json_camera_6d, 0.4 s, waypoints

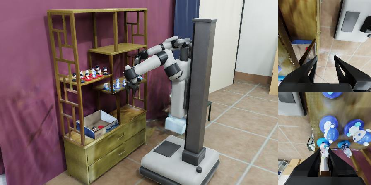R 7 -150 2158, 16 81 57, -85 -18 50, 22. L -58 4 1917, -4 96 27, 87 16 -47, 50. Camera 1115, 0 -94 -34
{"right": {"position": [0.007, -0.150, 2.158], "rotation": [-0.503, 0.565, -0.655, -0.849, -0.181, 0.496], "gripper": 0.022}, "left": {"position": [-0.058, 0.004, 1.917], "rotation": [0.500, -0.217, 0.838, 0.865, 0.165, -0.474], "gripper": 0.050}}

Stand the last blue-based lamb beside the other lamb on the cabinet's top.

{"right": {"position": [0.017, -0.161, 2.138], "rotation": [-0.493, 0.575, -0.653, -0.855, -0.179, 0.488], "gripper": 0.012}, "left": {"position": [-0.133, -0.070, 1.888], "rotation": [0.661, 0.129, 0.739, 0.688, 0.288, -0.666], "gripper": 0.052}}
